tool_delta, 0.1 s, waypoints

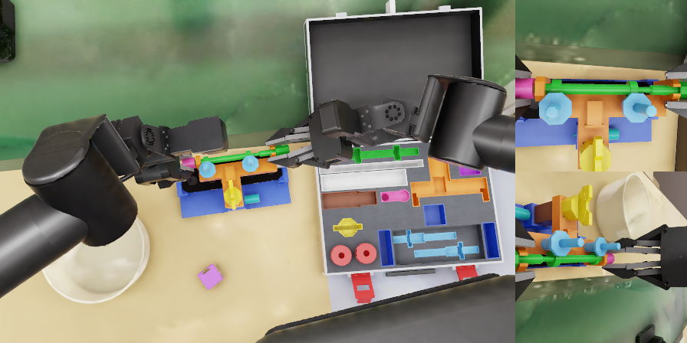R 34 794 160, -86 50 -12, -14 1 99, 22. L -127 793 137, 26 96 5, 15 1 -99, 18. Camera 904, 0 99 15, 100 0 0

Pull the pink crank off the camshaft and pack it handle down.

R487504494499497501478 L485496499501497497482
